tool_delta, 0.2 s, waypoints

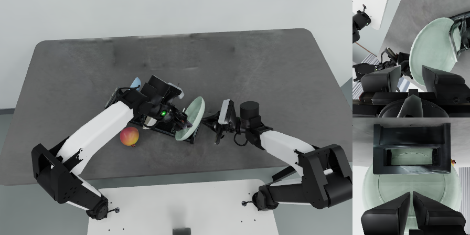R 108 747 382, -87 38 32, -35 0 -94, 4. L 34 665 338, 67 74 5, -53 44 73, 40. Camera 859, 0 88 47, 100 0 0

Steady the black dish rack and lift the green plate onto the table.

R502500505500500500499 L500499505500500500499
